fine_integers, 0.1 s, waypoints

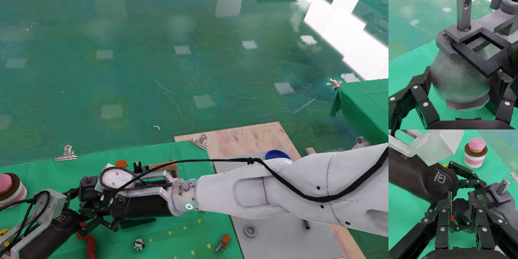R 485 106 219, 28 83 -48, 95 -31 1, 24. L 554 109 138, 75 -50 -42, -56 -83 -2, 80. Camera 220 -48 763, 63 -19 -75, -20 -98 7
48518,10615,21854,-18501,-13485,-11110,2367,55385,10942,13798,23125,-7208,14805,7991

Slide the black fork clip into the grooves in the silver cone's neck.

49006,10686,21965,-18719,-13456,-10962,1986,55390,10936,13814,23118,-7241,14811,6602
